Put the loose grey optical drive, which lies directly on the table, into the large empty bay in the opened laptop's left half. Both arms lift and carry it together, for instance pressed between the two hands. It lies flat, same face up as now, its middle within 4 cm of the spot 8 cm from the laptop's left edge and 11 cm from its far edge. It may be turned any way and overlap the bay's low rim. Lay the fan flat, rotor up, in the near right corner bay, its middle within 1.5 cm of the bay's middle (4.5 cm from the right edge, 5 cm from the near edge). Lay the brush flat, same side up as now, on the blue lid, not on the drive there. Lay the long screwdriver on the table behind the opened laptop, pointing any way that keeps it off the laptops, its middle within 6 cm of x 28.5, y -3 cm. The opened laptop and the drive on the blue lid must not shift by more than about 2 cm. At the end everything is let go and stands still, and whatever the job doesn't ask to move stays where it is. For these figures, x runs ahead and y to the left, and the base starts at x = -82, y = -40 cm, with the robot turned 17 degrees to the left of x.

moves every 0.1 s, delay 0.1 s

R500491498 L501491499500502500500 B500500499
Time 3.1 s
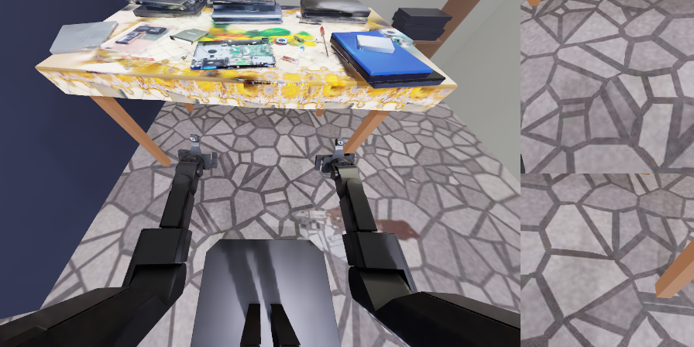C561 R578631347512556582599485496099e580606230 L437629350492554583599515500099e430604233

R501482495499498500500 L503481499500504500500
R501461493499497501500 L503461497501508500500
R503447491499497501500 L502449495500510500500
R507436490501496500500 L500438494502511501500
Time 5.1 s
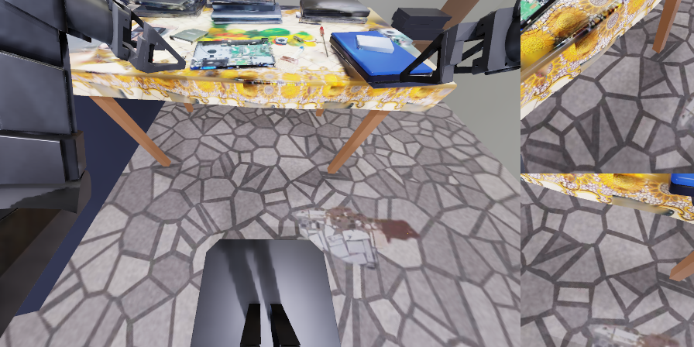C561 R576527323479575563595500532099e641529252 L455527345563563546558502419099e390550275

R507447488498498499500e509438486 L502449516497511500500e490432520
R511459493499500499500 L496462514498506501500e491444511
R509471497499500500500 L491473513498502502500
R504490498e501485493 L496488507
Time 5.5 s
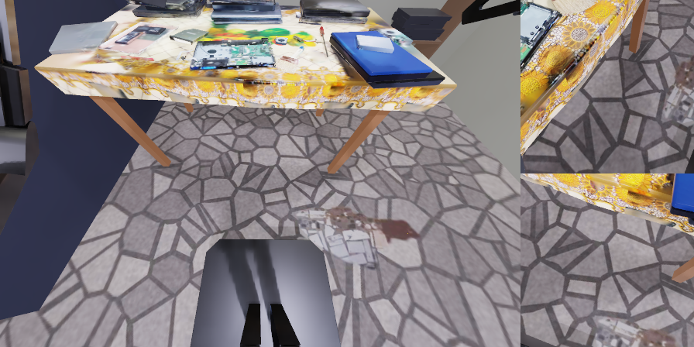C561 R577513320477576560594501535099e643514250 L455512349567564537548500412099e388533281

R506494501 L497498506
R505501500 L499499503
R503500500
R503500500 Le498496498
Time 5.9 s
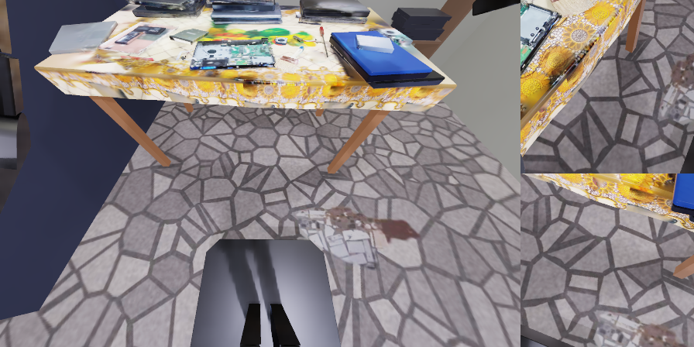C561 R578512320478577560594500535099e643511249 L455513350567565537549499413099e388531282

R503500500 Le498496499
R503499500 L499498500
R502500500 L497496500
L498498500
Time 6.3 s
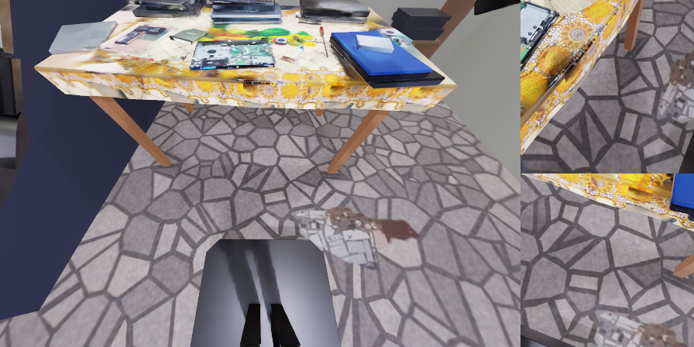C561 R578512320478577560594501534099e643511249 L456513350567565536548499412099e388531282

L498498500
L498499500
hold
hold
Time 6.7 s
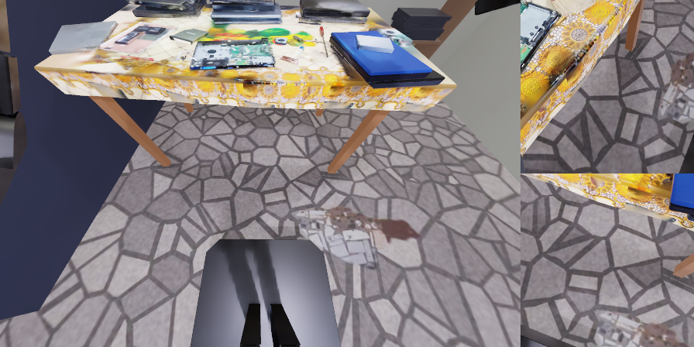C561 R579512320478577560594500534099e643511249 L455513350567565537549499413099e388530282

hold
B504503499
B507506498
B511510498
B514512498
B515514498
B516514497
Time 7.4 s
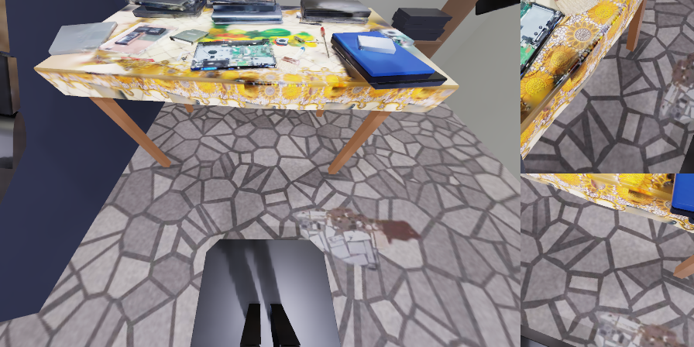C560 R579512324478577560594500534099e644511252 L455513354567565537549499413099e388531286

B516514497
B516514497
B516514497
B516514497
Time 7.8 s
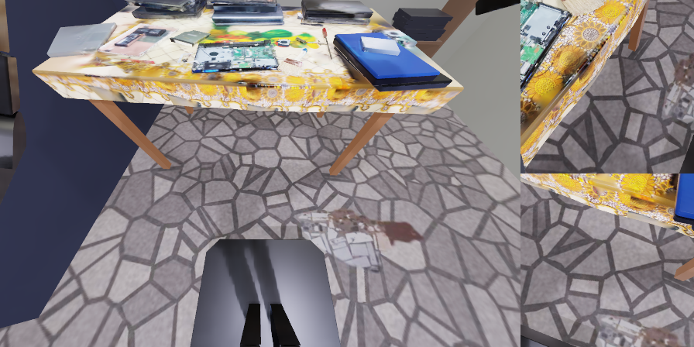C561 R579513322478577560594500533099e643512250 L455513353567565536548499412099e388531285

B516514498
B515514498
B515514498
B515514497
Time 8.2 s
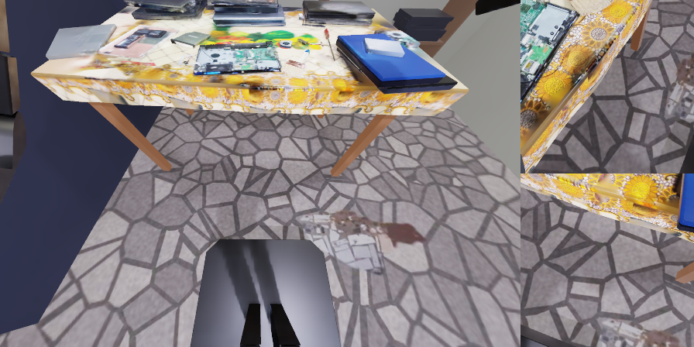C560 R581514319478577560594500534099e646513247 L457515349567565537549499413099e390532280

B516514497
B516514497
B516514497
B516514497
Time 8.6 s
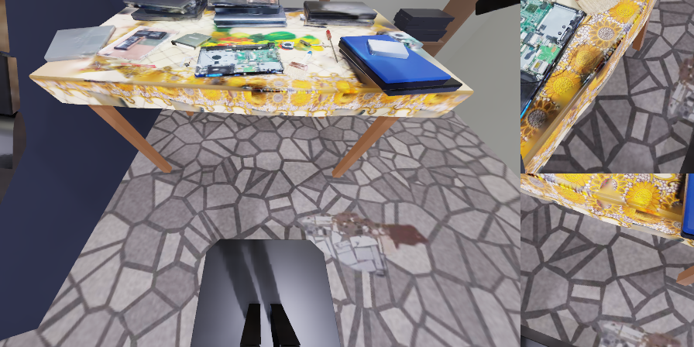C560 R579514322478577560594500534099e644513251 L455515352567565537549499413099e388533284

B516514497
B516514498
B516514498
B515514497
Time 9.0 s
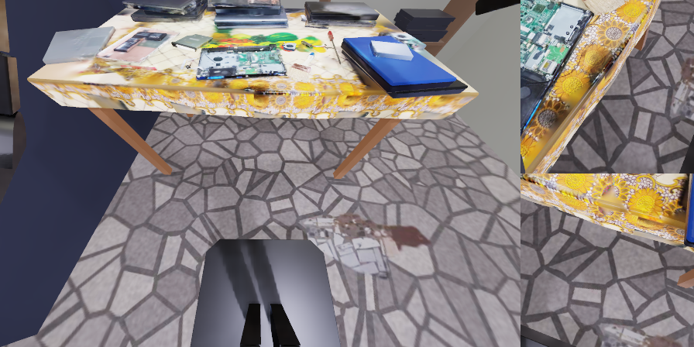C560 R580511324477577560594500535099e646510254 L456512353566565537550499413099e390529284

B515514497
B515514497
B515514497
B516514498
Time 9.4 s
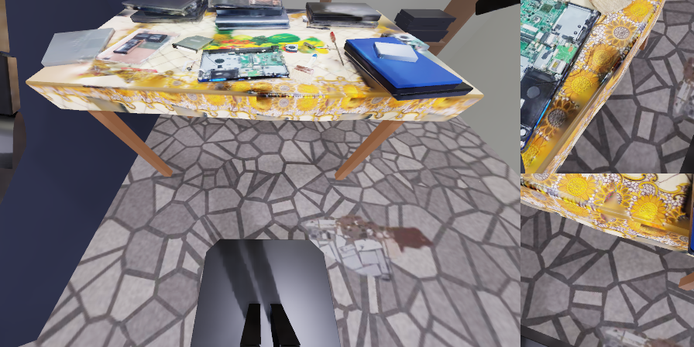C560 R577513323478577560594500534099e642512252 L454513353567565537549499413099e387531284

B516514498
B516514497
B516514497
B516514497
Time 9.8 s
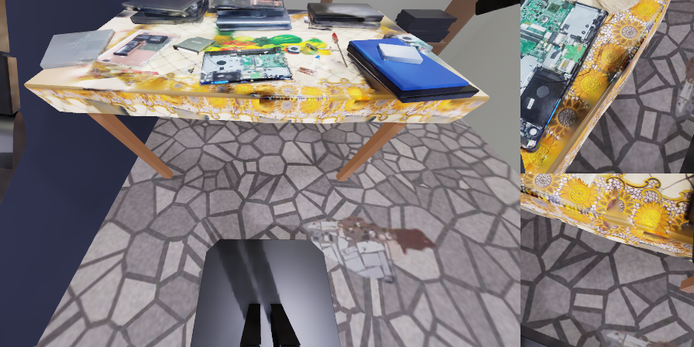C560 R582515321478577560594500533099e646514249 L458516352567565536548499412099e391534284

B516514497
B516514498
B515514497
B515514497
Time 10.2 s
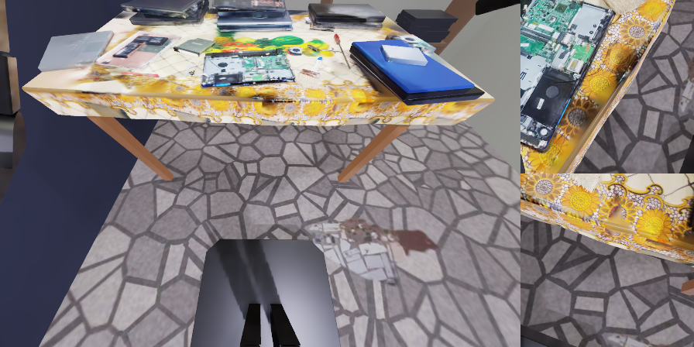C560 R577513320478577560594500533099e641513248 L453514351567565536548499412099e386532283

B515514497
B516513497
B516513498
B516514498
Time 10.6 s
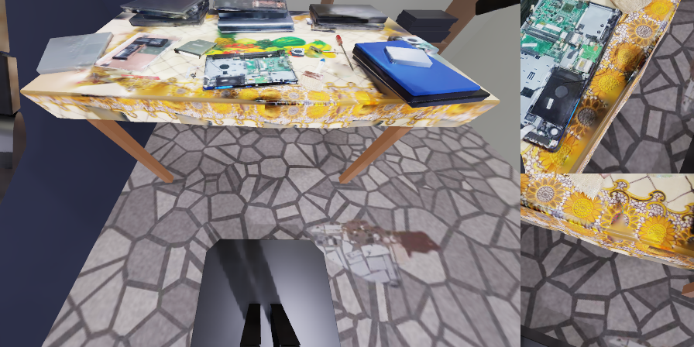C560 R578514322478577560594500534099e642513251 L454515352567565537549499413099e387533284

B516514498
B515514497
B515514497
B515514497
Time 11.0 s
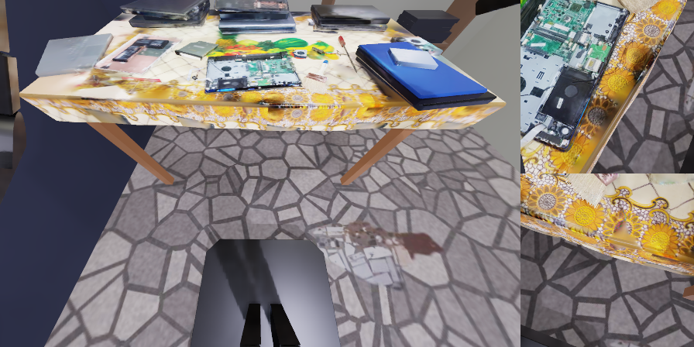C560 R581516323477577560594500535099e646515253 L456517351566565538550499413099e391534281

B516514497
B516514497
B516514498
B516514497
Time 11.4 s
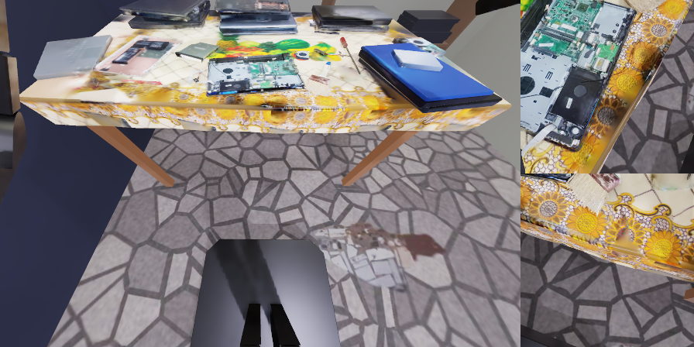C560 R578516324478577560594500534099e643515252 L454516354567565537549499413099e387534286

B516514497
B515514498
B515514497
B515514497
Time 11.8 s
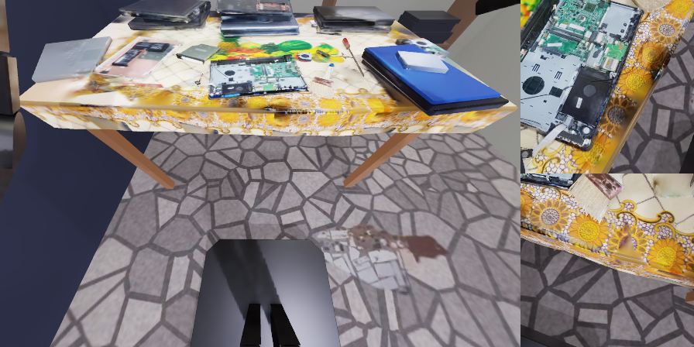C560 R579513322478577560594500534099e644512250 L455514352567565537549499413099e388532284

B516514497
B516514497
B516514498
B516514498
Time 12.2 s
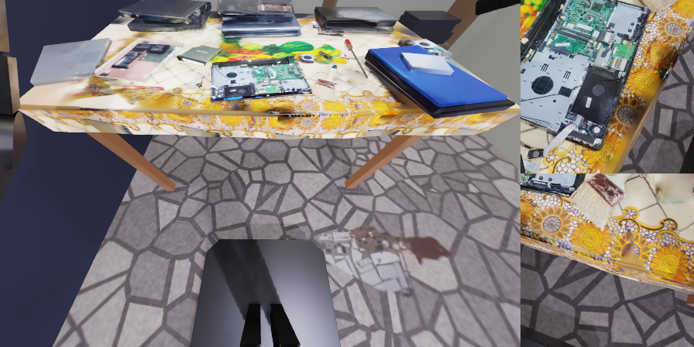C560 R582515325478577560594500533099e646514254 L458516356567565536548499412099e391533288

B516514497
B516514497
B515514497
B515514497
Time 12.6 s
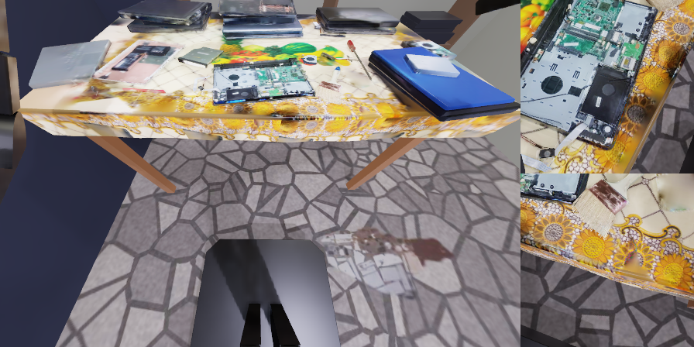C560 R580514321478577560594500534099e644513250 L456515352567565536548499413099e389532284

B515514498
B515514498
B516514497
B516514497
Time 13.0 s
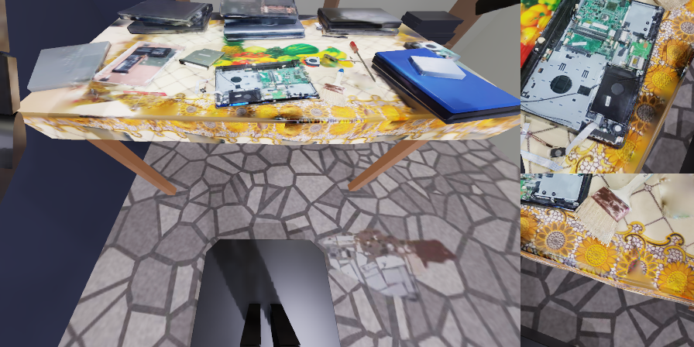C560 R582511322478577560594500533099e646510250 L458512353567565536548499412099e391530285

B516514497
B516514497
B516514497
B515514498
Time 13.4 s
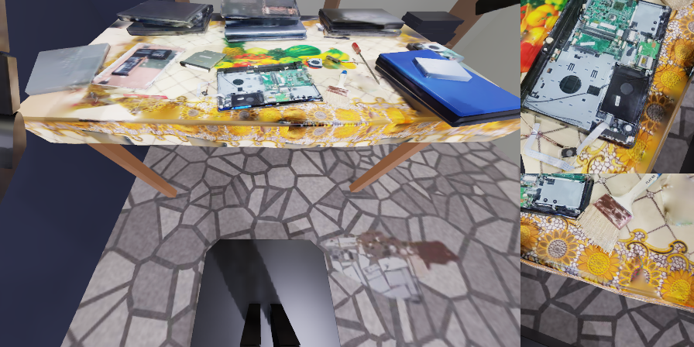C560 R579514322478577560594500534099e643513251 L455514353567565537549499413099e388532284

B515514498
B515514497
B516514497
B516514497
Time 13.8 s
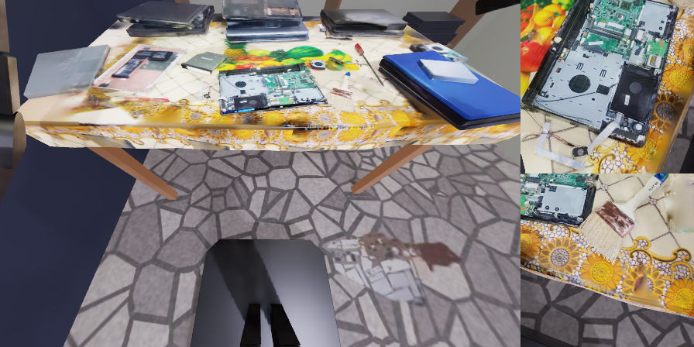C560 R575514323479577560594500533099e639513251 L451515354567565536548499412099e384532287

B516514497
B516514498
B515514497
B515514497
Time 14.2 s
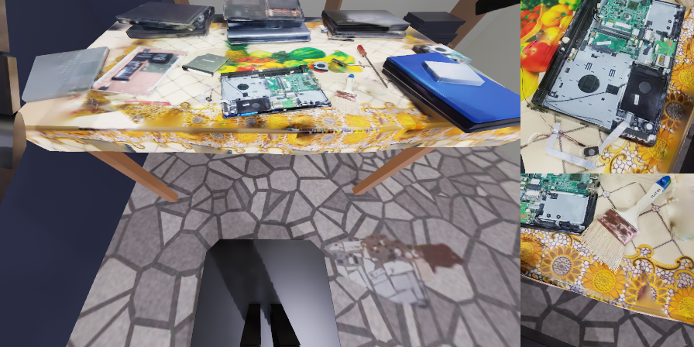C560 R576513323478577560594500534099e641512251 L452513353567565537549499413099e386531285

B515514497
B516514498
B516514497
B516514497
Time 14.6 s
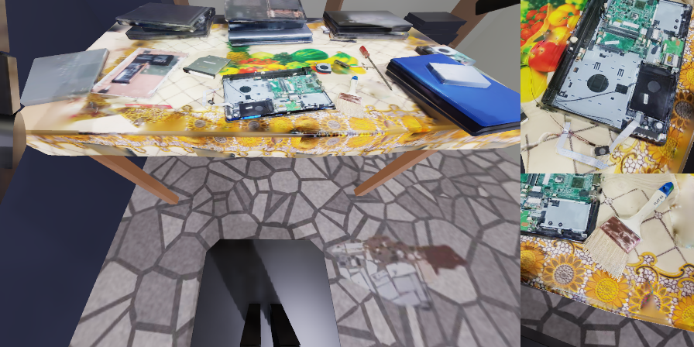C560 R576515324478577560594500534099e641514253 L452516354567565537549499413099e386533286

B516514497
B515514497
B515514498
B515514498
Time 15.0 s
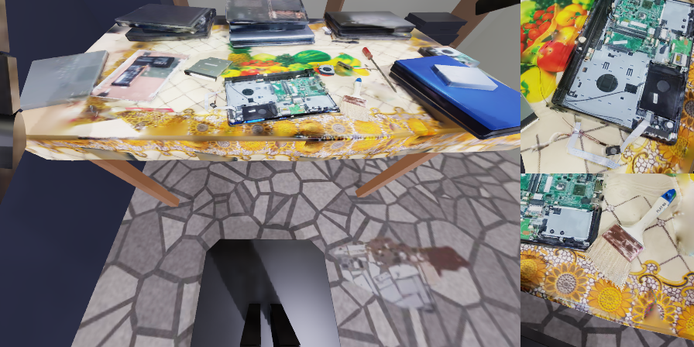C561 R576512320479577561595500532099e640511248 L453513353567565535547499412099e385531286

B515514498
B516514497
B516514497
B516514497
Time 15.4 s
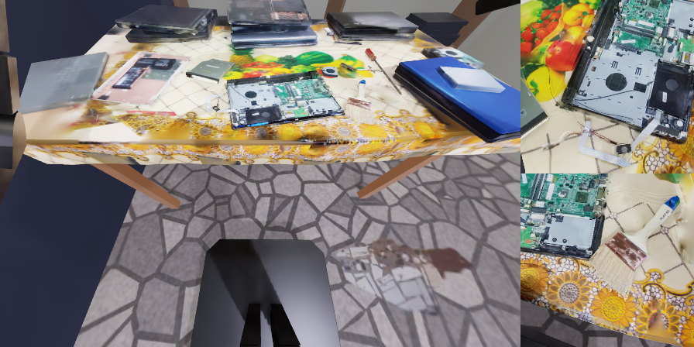C560 R578514323478577560594500534099e643513251 L454515353567565537549499413099e387532285

B516514497
B516514497
B515514498
B515514498
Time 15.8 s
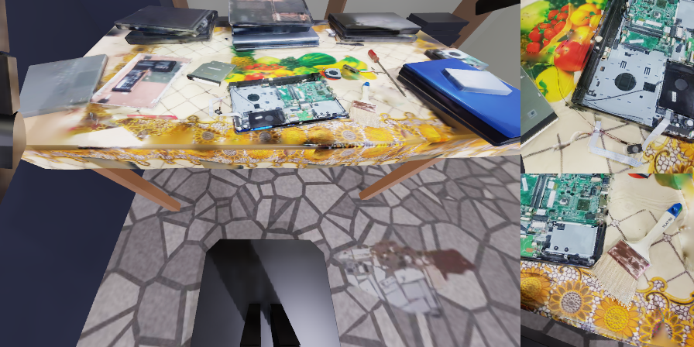C559 R577514323478577560594500534099e642513252 L453515353567565537549499413099e386532285

B515514497
B515514497
B516514497
B516514497
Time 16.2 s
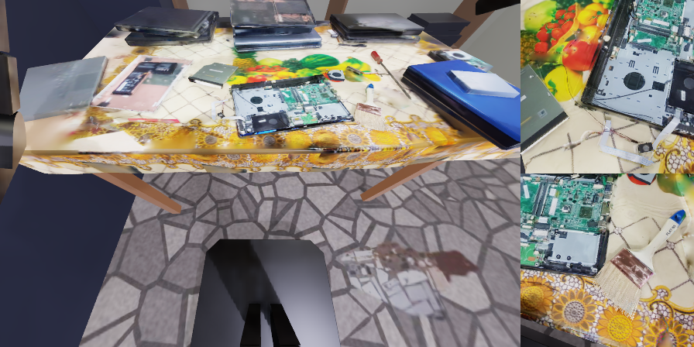C559 R579512322479577560594500533099e643511250 L455513353567565536548499412099e388531286

B516514497
B516514497
B516514497
B515514498
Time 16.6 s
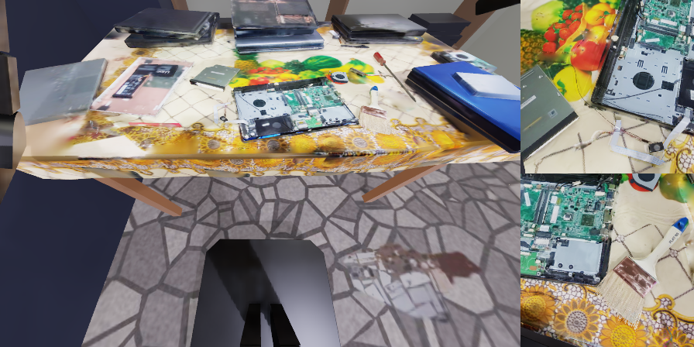C560 R582513324478577560594500534099e647512253 L458513354567565537549499413099e392531285

B515514498
B511511498
B508507499
B505504499
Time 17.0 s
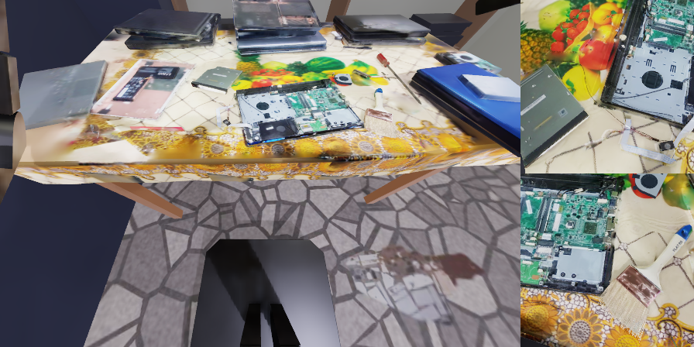C560 R578513323478577560594500534099e644512252 L454514353567565537549499413099e388532284

hold
hold
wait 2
R503506505500503500500
R505512511499507499500
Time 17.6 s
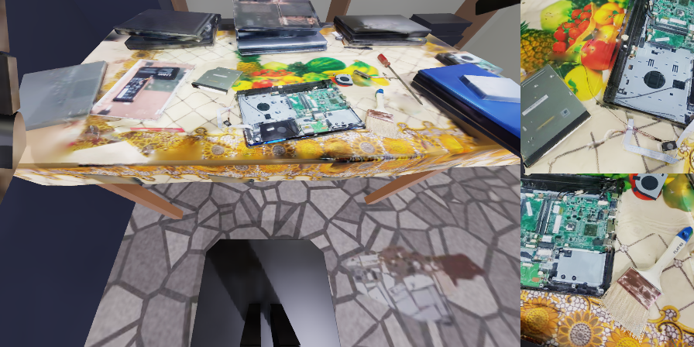C560 R579511324479576561595500532099e643510253 L455512354567565536548499413099e388529286

R507522517497510499500
R507530521495511499500e496492510
R505527520495510500500e496489510
R508523520496511499475
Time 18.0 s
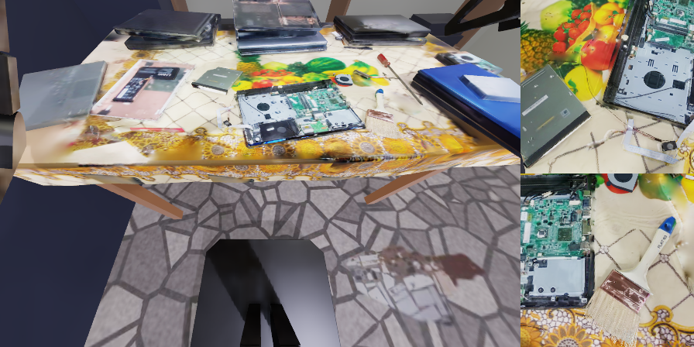C560 R584522332491580560599500514093e642509256 L455512354567565536548499413099e388529286

R509521524498512499475
R506526522496511500487
R507529522496511500481e491493518
R509530523496513500480e490491519
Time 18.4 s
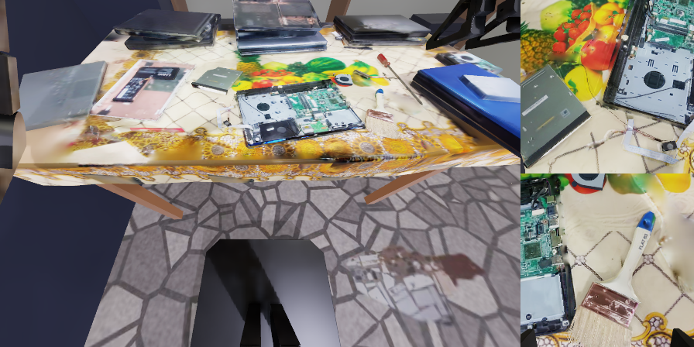C560 R587530340499580559600501500063e639507262 L455512354567565536548499413099e388529286

R510525521495512499490
R507522524497511499500
R509526525497513500500
R509528522496512500500
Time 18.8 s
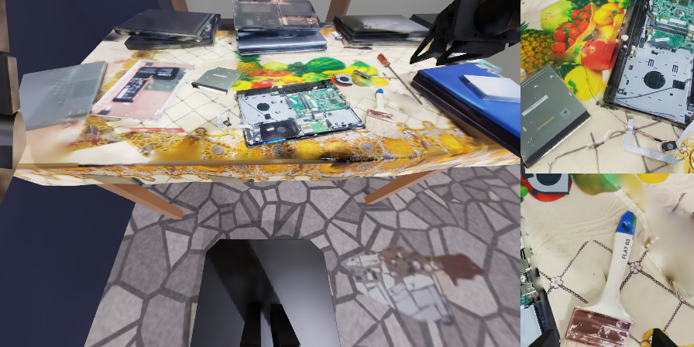C560 R591540349511583554598500480051e635506270 L455512354567565536548499413099e388529286

R508527520496511500500e488498519
R508521518497510500500e489496516
R507515515497508499500
R505508514500507500500
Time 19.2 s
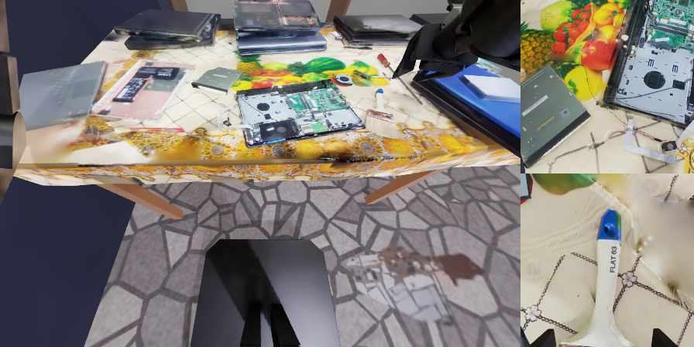C560 R594548355517586549595500468051e632507276 L455512354567565536548499413099e388529286

R505509511500505500500
R503509507499503500500
R502508506499503500500
R501506506499503500500
